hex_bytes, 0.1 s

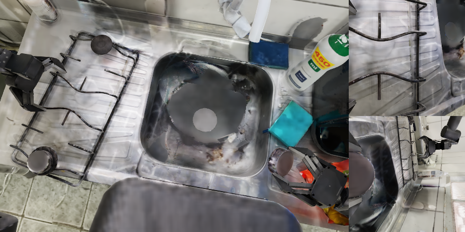R 250 627 41, -79 27 56, 58 0 81, 65. L -316 695 234, 50 85 -20, -36 0 -93, 107. Camera 881, 0 97 24, 100 0 0

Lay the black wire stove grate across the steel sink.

8008008008008008007D37FF7FF854800800800008
